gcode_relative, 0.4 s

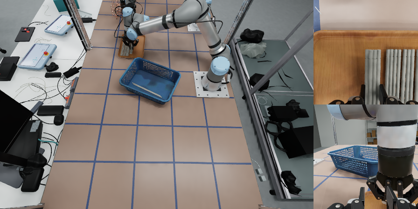R 612 -81 158, -22 97 -14, 98 21 -5, 35. L 641 33 39, 0 7 -100, 100 -4 0, 23. Camera 459 1128 1024, -3 -48 -87, -100 0 4

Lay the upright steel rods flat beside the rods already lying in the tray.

T1 G91 G1 X0.0 Y0.0 Z0.0 A0.0 B0.0 C0.0 S36.1
T2 G91 G1 X1.8 Y0.2 Z-8.0 A0.0 B0.0 C-0.3 S35.6
